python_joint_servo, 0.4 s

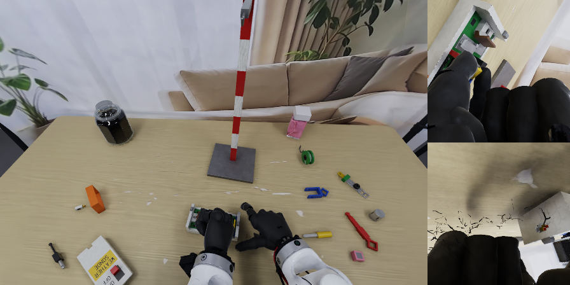R joints -114 -79 80 -103 -77 -7 7, 361 -112 20, 13 69 -71, -98 19 0, 86, tips -28 -86 212, -12 -205 208, -4 -128 129, 4 -129 100, 23 -132 101. L joints 76 -69 -15 -100 131 26 -54, 360 5 61, 32 27 -91, 93 -27 25, 11, tips -6 152 189, 1 159 179, -21 139 96, -6 135 87, 10 128 81. Camera 161 -12 621, 68 1 -74, 0 -100 -1
right.servo_j([-1.993, -1.384, 1.402, -1.800, -1.348, -0.121, 0.128])
right.gripper.move(0.086)
right.move_thumb(-0.028, -0.086, 0.212)
right.move_index(-0.012, -0.205, 0.208)
right.move_middle(-0.004, -0.128, 0.129)
right.move_ring(0.004, -0.129, 0.100)
right.move_little(0.023, -0.132, 0.101)
left.servo_j([1.334, -1.202, -0.260, -1.739, 2.279, 0.450, -0.951])
left.gripper.move(0.011)
left.move_thumb(-0.006, 0.152, 0.189)
left.move_index(0.001, 0.159, 0.179)
left.move_middle(-0.021, 0.139, 0.096)
left.move_ring(-0.006, 0.135, 0.087)
left.move_little(0.010, 0.128, 0.081)

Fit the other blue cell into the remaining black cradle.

right.servo_j([-1.964, -1.409, 1.377, -1.734, -1.369, -0.113, 0.089])
right.gripper.move(0.074)
right.move_thumb(-0.019, -0.095, 0.213)
right.move_index(-0.002, -0.194, 0.208)
left.gripper.move(0.000)
